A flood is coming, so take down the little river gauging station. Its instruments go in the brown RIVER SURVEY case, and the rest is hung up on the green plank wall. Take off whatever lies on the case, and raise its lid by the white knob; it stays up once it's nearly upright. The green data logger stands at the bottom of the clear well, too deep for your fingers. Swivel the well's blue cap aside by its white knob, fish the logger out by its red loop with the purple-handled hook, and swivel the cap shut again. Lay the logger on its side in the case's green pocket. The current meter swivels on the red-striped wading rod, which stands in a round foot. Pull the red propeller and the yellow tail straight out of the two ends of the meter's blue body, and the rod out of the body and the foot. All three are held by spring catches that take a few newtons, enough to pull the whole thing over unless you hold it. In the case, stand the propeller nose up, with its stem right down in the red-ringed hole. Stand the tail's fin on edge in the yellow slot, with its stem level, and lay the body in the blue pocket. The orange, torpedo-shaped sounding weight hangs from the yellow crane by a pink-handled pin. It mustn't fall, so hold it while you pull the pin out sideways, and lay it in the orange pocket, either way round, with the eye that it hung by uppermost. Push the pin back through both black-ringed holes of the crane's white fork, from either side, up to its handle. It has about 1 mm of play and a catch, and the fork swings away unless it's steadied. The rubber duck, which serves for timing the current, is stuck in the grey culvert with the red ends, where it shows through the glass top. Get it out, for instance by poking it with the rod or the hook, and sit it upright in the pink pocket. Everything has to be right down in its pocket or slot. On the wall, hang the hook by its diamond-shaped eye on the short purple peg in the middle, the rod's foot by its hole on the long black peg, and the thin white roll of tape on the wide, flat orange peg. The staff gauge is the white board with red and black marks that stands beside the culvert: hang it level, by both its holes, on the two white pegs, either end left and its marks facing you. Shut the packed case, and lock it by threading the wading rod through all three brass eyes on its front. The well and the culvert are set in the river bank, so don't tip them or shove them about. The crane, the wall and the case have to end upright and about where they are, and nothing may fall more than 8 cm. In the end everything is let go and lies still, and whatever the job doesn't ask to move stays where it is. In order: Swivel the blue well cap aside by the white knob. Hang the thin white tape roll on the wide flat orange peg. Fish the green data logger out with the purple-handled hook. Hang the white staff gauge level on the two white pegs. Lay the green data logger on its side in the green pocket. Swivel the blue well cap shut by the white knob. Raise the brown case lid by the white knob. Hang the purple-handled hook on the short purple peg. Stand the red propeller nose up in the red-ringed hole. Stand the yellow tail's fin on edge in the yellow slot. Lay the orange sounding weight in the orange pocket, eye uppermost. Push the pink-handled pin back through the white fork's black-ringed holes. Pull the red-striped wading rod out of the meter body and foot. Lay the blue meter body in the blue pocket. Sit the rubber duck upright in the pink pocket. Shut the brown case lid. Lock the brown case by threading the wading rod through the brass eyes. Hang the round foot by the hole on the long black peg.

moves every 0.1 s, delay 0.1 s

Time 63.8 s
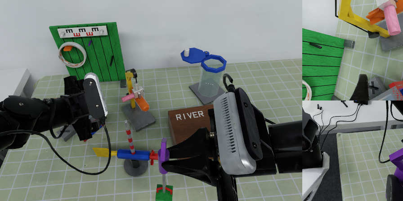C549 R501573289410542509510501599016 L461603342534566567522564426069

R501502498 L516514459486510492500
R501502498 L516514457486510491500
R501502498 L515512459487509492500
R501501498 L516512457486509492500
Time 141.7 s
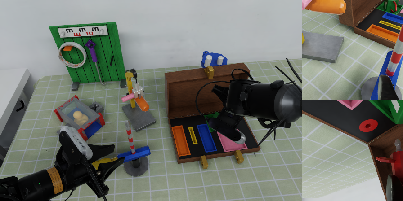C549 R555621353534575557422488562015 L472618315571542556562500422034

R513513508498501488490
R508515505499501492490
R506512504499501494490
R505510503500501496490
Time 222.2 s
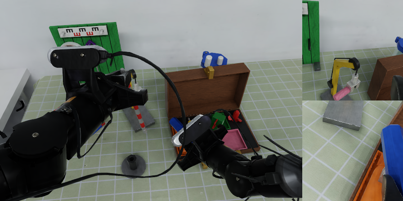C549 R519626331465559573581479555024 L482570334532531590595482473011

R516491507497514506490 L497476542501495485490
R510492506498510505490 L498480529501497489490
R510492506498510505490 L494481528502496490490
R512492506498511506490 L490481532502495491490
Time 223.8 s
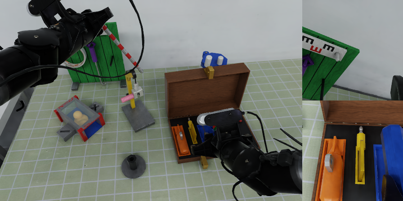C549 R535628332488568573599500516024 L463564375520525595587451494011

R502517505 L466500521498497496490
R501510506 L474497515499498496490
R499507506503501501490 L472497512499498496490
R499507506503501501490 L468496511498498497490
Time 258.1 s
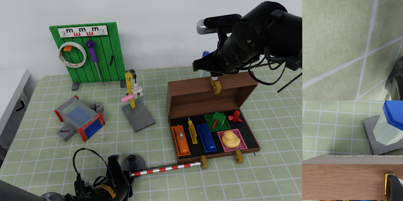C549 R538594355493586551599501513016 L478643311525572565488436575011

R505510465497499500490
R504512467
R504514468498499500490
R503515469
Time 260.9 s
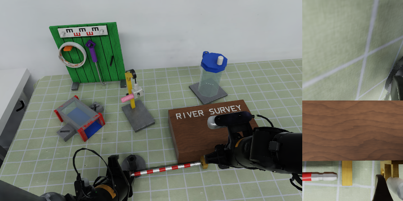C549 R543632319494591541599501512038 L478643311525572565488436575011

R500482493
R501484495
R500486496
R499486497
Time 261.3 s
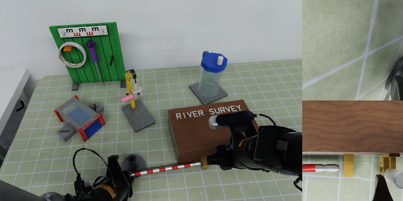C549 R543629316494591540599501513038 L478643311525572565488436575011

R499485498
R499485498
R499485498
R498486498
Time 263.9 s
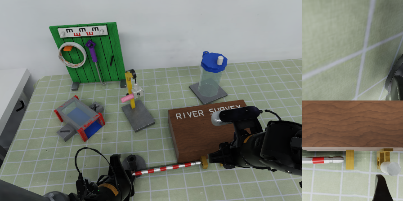C549 R543623315494591541599501513038 L479643311523573565488436576010

L502501500
hold
L502501500
L503501500
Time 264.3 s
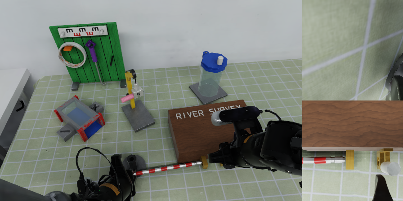C549 R543623315494591541599501513038 L480643311523573565488436576010

L504501500
L504501500
L505500501
L507500501
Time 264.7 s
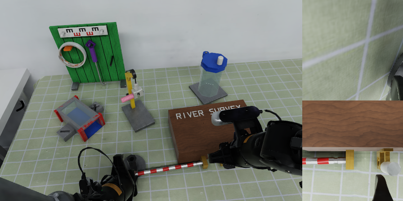C549 R543623315494591541599501513038 L481643311522573565488436576010

L507500502
L508500502
L505500501
L502500501
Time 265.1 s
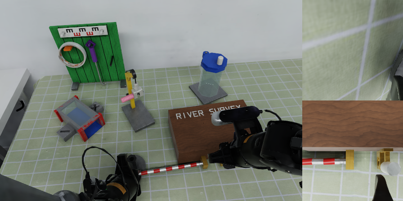C549 R543623315494591541599501513038 L483643311522573565489436576010

hold
hold
L504500501
L507500502
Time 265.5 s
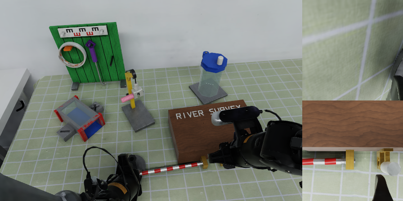C549 R543623315494591541599501513038 L484643311522573565489436576010

L512500503
L514500503
L516500503
L516500503
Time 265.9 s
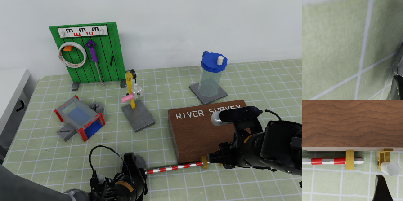C549 R543623315494591541599501513038 L488643312522573565489436576010

L516500503
L516500503500500499491
L515500503
L516500504
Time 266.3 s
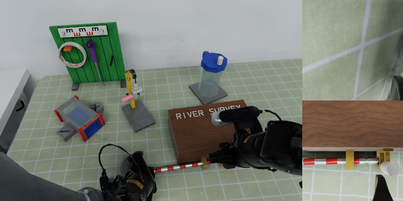C549 R543623315494591541599501513038 L493643313523573565489436576010

L516500504
L516500503
L516500503
L516500503
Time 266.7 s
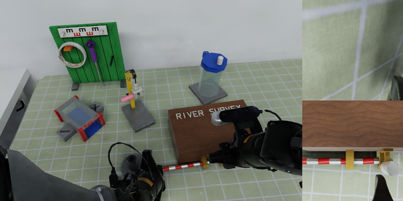C549 R543623315494591541599501513038 L498644314523573565489436576010

L516500503500500499491
L516500503
L516500503
L516500503
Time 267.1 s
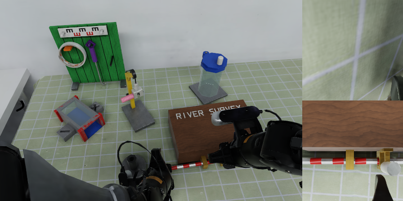C549 R543623315494591541599501513038 L504644314524573565489436576010

L516500503
L516499503
L516499503501500499491
L516499503
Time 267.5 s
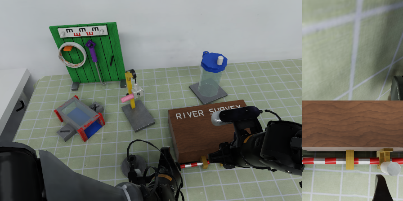C549 R543623315494591541599501513038 L510644315524573564489436576010

L516499504
L516499504
R500489505503498503500 L514499504
R500477509506496506500 L512499503
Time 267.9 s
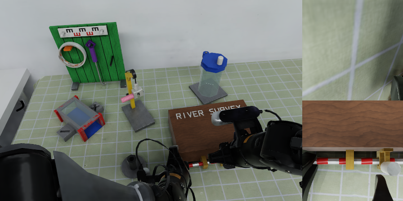C549 R543622315493591541599501513038 L515644316525572565489436576010

R499466513510494509500 L508499503
R497459515513493511500 L504499502
R495466513511494510500 L501499502
R494465513512494510500
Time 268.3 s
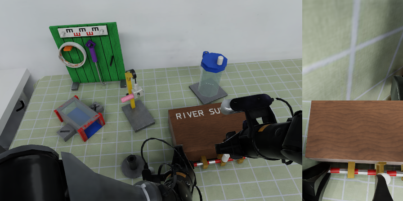C549 R543612318484586549598507519038 L517644316525572565489436576010

R494462513513493510500
R495466512512494509500
R494463512514494510500 L500499502500500500514
R494459512515494510500 L500499501500500500510
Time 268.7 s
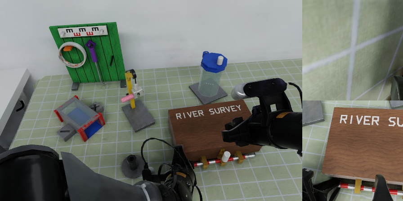C549 R542601322472576559595514527038 L517644316525572565489436576012

R494465511513495509500 L500500501500500500507
R494462511514495509500 L496493494
R494459511516495510500 L493486487
R494463510514496508500 L493485486
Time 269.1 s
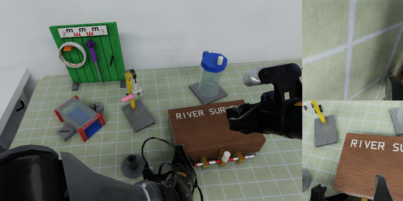C549 R541591324463566566593518533038 L517643316525572565488436576020

R493460510516496509500 L491484483
R493457510517497509500 L489484481
R495463508515497508500 L490487483
R495464508514498508500 L488490489498504498528
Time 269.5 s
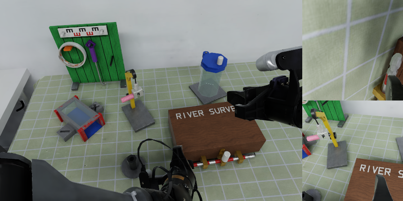C549 R539580327455552573589520540038 L516637312525572565487436576020

R496465507514498507500 L486493494495506495528
R497473506510499506500 L482493495491510491517
R499482505507500504500 L479493496487511489500
R500490503504500502500 L476496498484511491500
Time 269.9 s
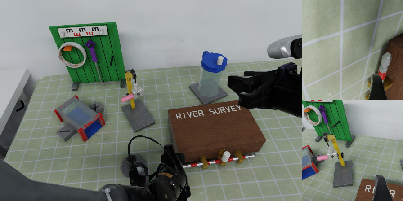C549 R538572329451540577587521545038 L510633311535573558488442581048

R500493503503500501500 L474498500483511493500
R500493502503500501500 L470503503482510498500
R500493502503501502500 L467507504481510502500
R500495502 L464506503480509506500
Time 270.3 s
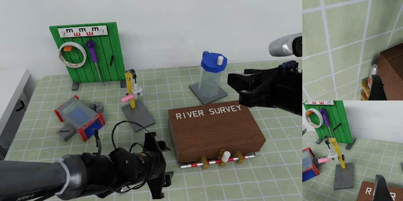C549 R538571329451539578587520545038 L503632314544579543491456589048

R500497502 L461501504479507509500
L459496502479505512500
L462493499481504513500
L470494495485502511500
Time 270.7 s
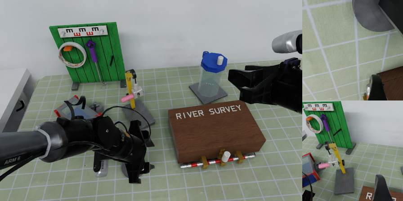C549 R538570329451537579587521545038 L491631318539589524501474597048

L475495494487501511500
L478495495488500510500
L481495496489500509500
L482496495490500508500
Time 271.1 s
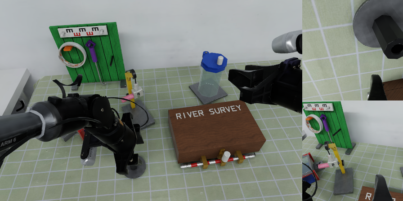C549 R538570329451537579587521544038 L484628319530594513504485599048

L486498495492500507500
L488498495493500506500
L489498496493499506500
L488498496493499506500
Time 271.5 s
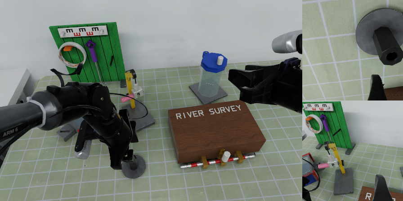C549 R538570329451537579587521544038 L481626319525597506505492600048

L488498496493499507500
L489498496494499506500
L491499495495499505500
L494501495496499503500
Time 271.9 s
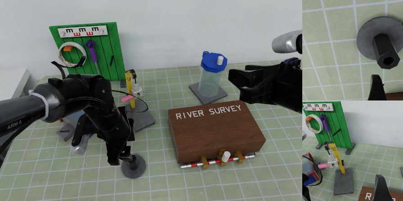C549 R538570329451537579587521544038 L479624320520598502505496600048

L495502495497499502500
L496502495
L496502495
L496501496
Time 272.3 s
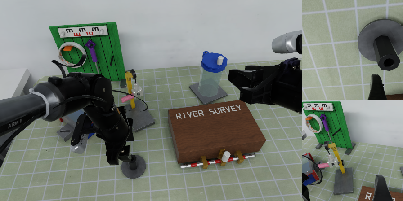C549 R538570329451537579587521544038 L478624319518598501505498600048

L497501497
L498501498
hold
hold
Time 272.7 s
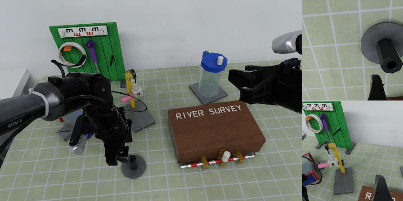C549 R538570329451537579587521544038 L478624319518598500504499600048

hold
L502508499500505500500
L504516498499509500500
L505523498500512500500
L505525498500513500500
L506521499501511499500
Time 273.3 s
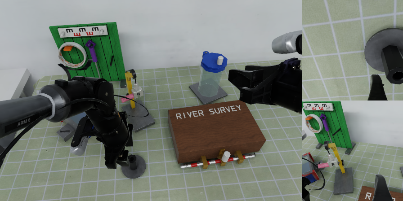C549 R538570329451537579587521544038 L477629318516599497512501599048

L507518499501507499500
L507515500501504499500
L507513500501503499500
L507511499501502498500
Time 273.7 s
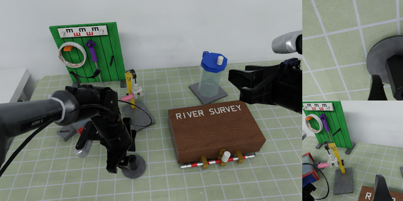C549 R538570329451537579587521544038 L478635318515599496518501598048

L506508499
L506507499
L506508499
L506509499
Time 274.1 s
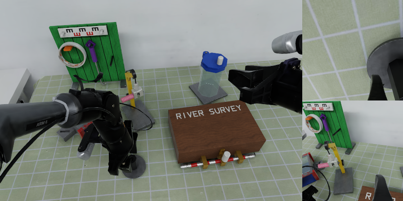C549 R538570329451537579587521544038 L478638318516599496519501598048

L505507499
L505504500
L504502500
L504502499
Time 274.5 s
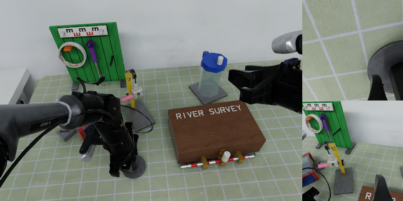C549 R538570329451537579587521544038 L478639318516599496519501598048

L504501500
L504501500
L504501499
L503501499500501500460
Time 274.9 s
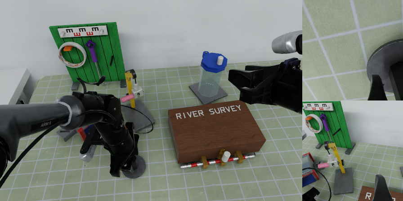C549 R538570329451537579587521544038 L479639318517599496520501598048

L501501499500501500460
L500500500500500500466
L500500501500500500477
L500500500500500500477
